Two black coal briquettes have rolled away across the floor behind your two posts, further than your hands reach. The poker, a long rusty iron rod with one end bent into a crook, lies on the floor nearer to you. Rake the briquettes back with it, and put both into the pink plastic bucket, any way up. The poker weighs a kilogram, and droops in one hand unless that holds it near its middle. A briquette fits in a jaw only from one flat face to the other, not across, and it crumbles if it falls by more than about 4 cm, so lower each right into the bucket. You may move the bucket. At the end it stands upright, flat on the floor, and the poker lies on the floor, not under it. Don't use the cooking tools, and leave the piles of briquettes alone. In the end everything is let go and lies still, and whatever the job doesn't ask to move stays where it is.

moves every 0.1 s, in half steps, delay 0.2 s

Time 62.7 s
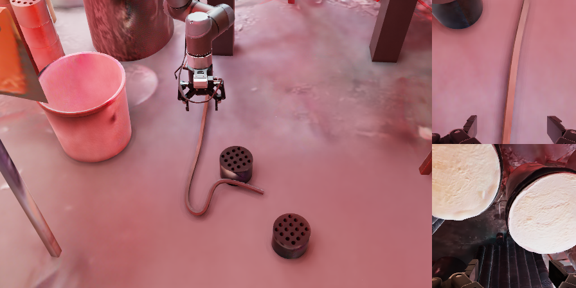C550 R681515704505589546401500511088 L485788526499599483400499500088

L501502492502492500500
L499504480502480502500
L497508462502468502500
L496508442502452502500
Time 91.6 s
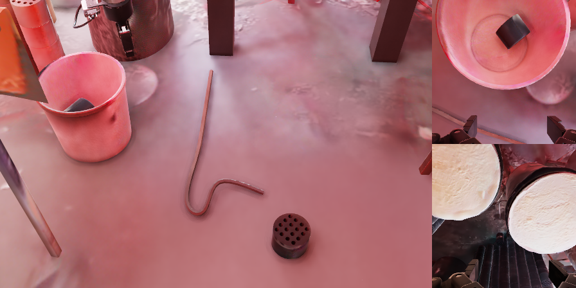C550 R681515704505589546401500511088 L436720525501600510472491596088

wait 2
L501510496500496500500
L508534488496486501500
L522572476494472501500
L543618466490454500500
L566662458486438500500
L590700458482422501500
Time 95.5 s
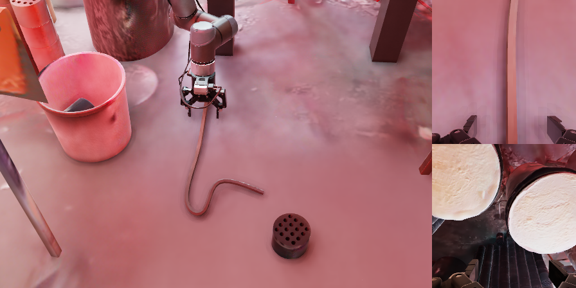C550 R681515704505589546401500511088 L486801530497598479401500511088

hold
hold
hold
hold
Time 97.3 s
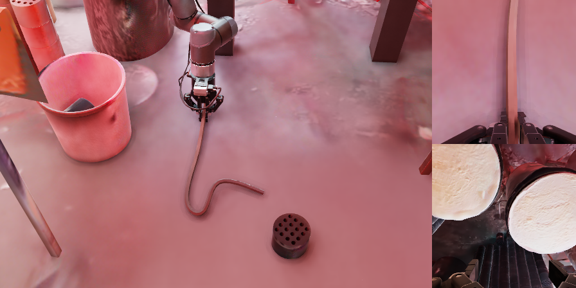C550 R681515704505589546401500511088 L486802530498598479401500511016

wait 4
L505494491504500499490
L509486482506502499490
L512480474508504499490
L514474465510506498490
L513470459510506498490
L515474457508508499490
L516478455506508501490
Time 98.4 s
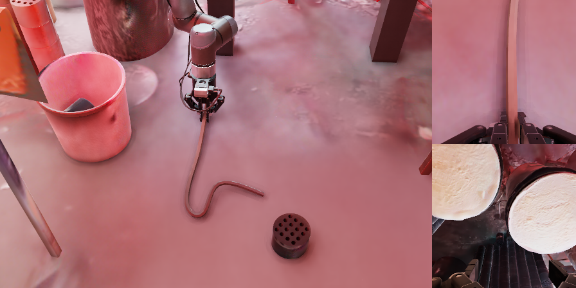C550 R681515704505589546401500511088 L487800528498598483401500513016

L518482452504510501490
L518484450504510501490
L518486450502510502490
L517488448502510502490
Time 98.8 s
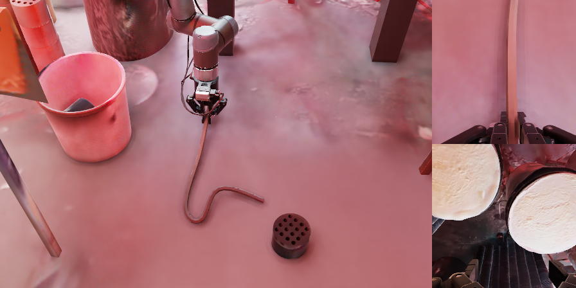C550 R681515704505589546401500511088 L489798524498599486401500516016

L517490448500508500490
L517492448500508500490
L519492446500508500490
L517494448500508500490
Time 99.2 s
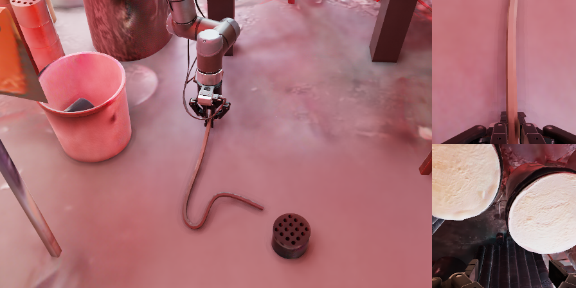C550 R681515704505589546401500511088 L491797518497599488402499520016

L519494448500510500490
L519494448500510500490
L519494448500510500490
L519494446500508502490
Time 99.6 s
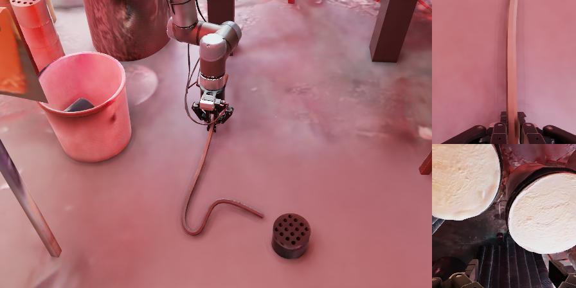C550 R681515704505589546401500511088 L494796513497599488403500524016

L517494448498508502490
L517494446498508502490
L517494446498508500490
L519494446500508500490
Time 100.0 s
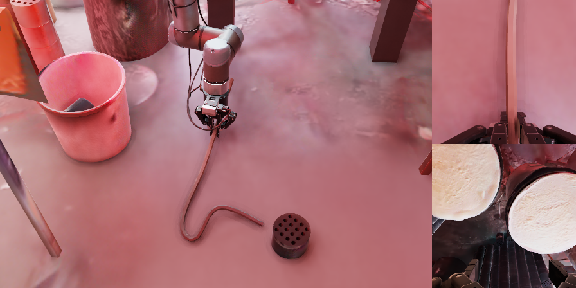C550 R681515704505589546401500511088 L496796508496599489404499527016

L519494446500508500490
L519494448500508500490
L519494446500506500490
L519494446498506500490
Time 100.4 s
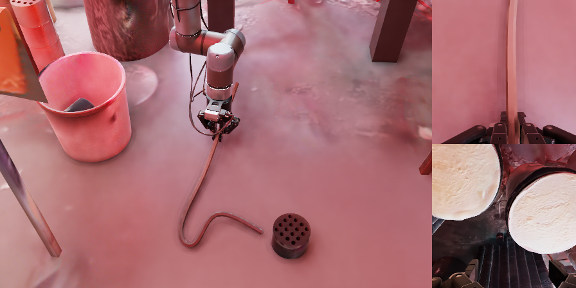C550 R681515704505589546401500511088 L498796503496599489405499531016

L519494446498506500490
L519494446498506500490
L519494446498506500490
L519494446
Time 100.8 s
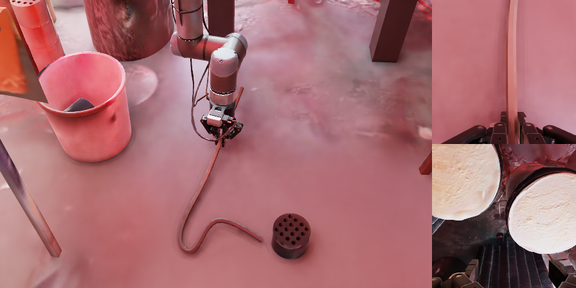C550 R681515704505589546401500511088 L501796497495599489406499534016

L519494446
L519496446500504500490
L519496446
L519496448
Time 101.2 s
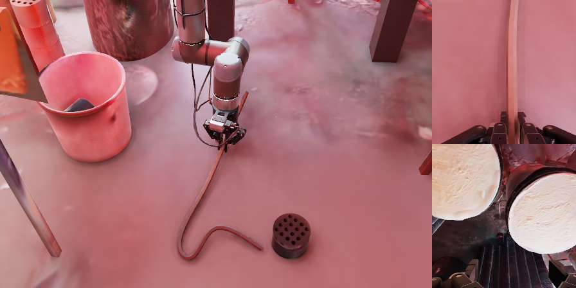C550 R681515704505589546401500511088 L503795491495599489406499535016

L520498450
L520498452
L520498452
L520498452500498500490
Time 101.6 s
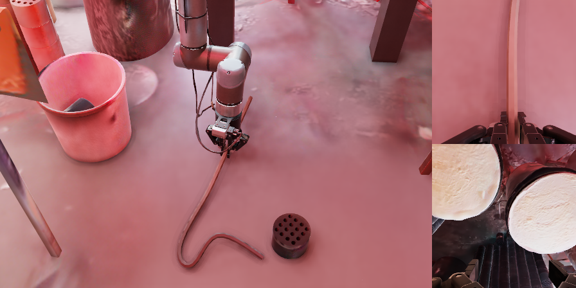C550 R681515704505589546401500511088 L504795486495599490407499536016

L520498454
L520500454498492500490
L520500452498488500490
L520500452498484500490
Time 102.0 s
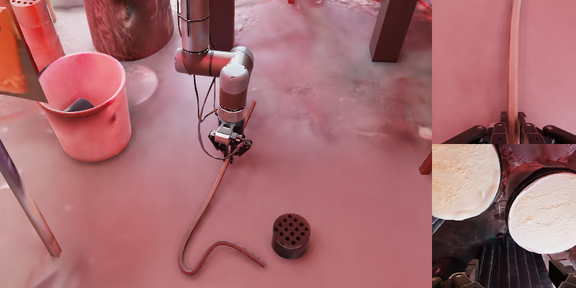C550 R681515704505589546401500511088 L506795480495599490407499536016

L522500452500480500490
L521498456500482500490
L521498456500476500490
L523498455500472500490
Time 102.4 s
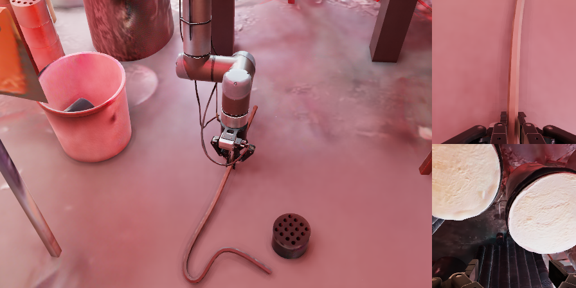C550 R681515704505589546401500511088 L509795474495599489405499530016

L523500455500468500490
L520500464500474500490
L520500464500470500490
L522500462498468500490
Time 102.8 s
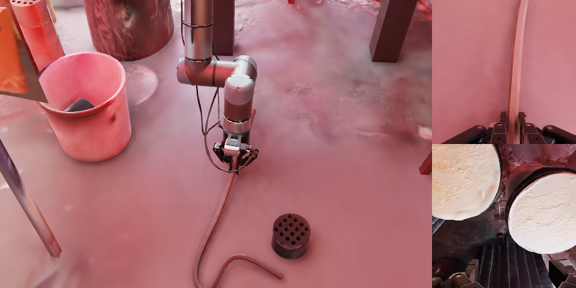C550 R681515704505589546401500511088 L510795470496599489402499521016

L522498462498466500490
L526506475496464499490
L529514489493462497490
L526516510493472497490
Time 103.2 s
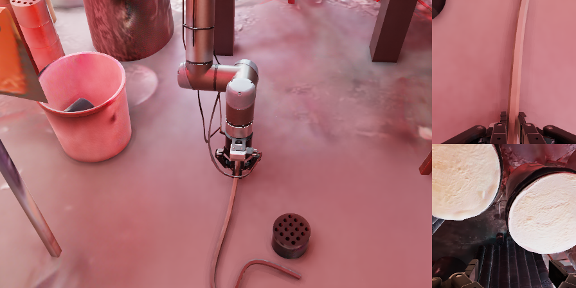C550 R681515704505589546401500511088 L512795466498599488400499509016

L523516525495480497490
L516512536496488499490
L513510542498494498490
L512508545
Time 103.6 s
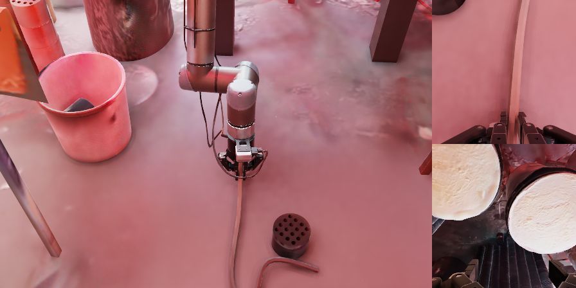C550 R681515704505589546401500511088 L515797466500599486400500496016

L509504541
L510502545
L508502547
L508500547
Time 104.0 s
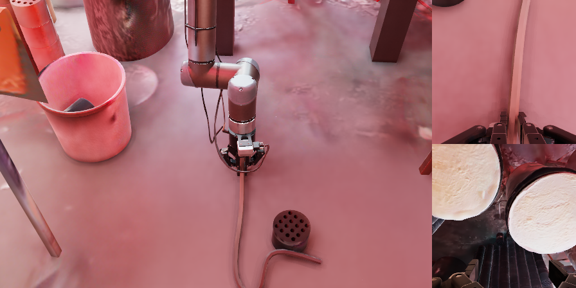C550 R681515704505589546401500511088 L516798471501599485400500495016

L508500545498500500490
L508498545
L508498545
L506498548
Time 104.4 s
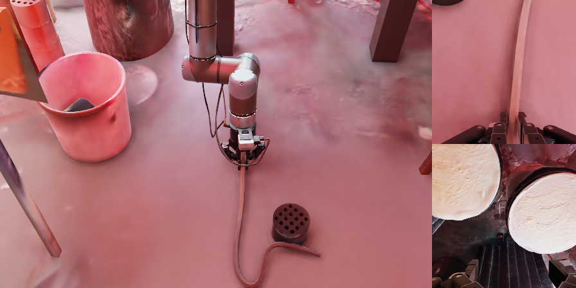C550 R681515704505589546401500511088 L517798477501599485400500495016

L506498548
L506498546
L508498545
L508500547
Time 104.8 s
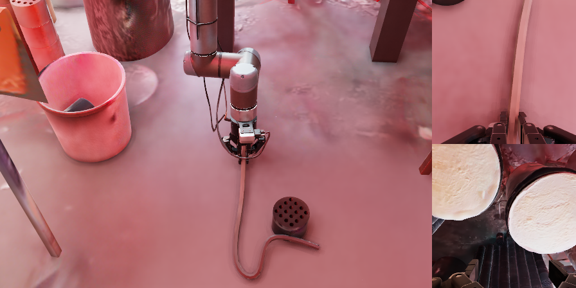C550 R681515704505589546401500511088 L518798483501599484400500495017

L508500547
L508500547
L506500548500502500490
L506498548
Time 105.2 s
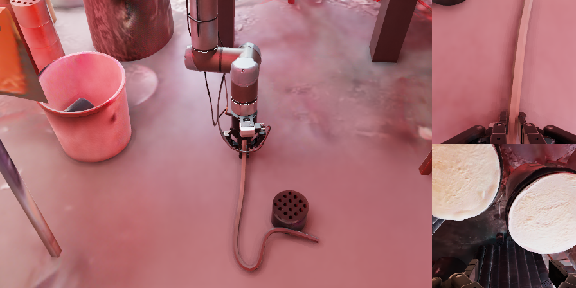C550 R681515704505589546401500511088 L518798488501599484400500495017

L506498548
L506498548
L508498547
L508500545
